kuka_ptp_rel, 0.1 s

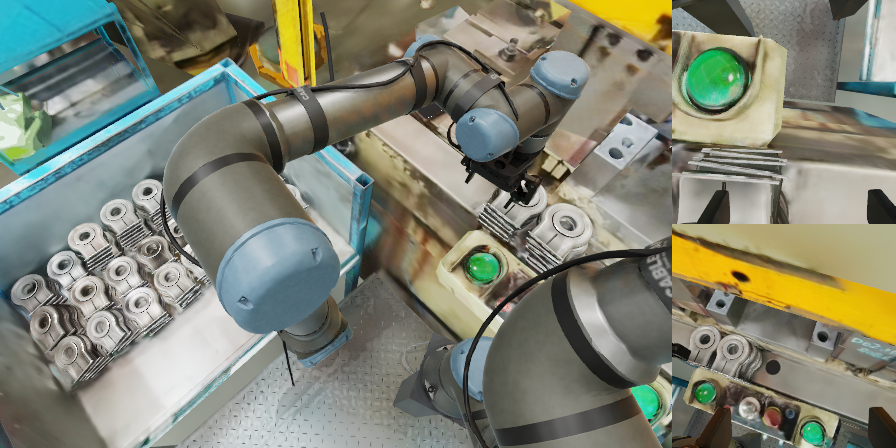R joints -139 -77 -43 -132 111 -45, 147 -451 1026, 49 -1 -87, -2 -100 0, 88. L joints -118 -85 -106 -80 89 166, 326 -109 558, -3 0 -100, 25 97 0, 88. Camera -212 -20 1261, 42 20 -89, 45 -89 1

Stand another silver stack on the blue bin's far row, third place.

R: GRIP(87.6)
L: PTP_REL {A1 -1.49, A2 -0.40, A3 0.49, A4 -0.06, A5 0.00, A6 -0.29}
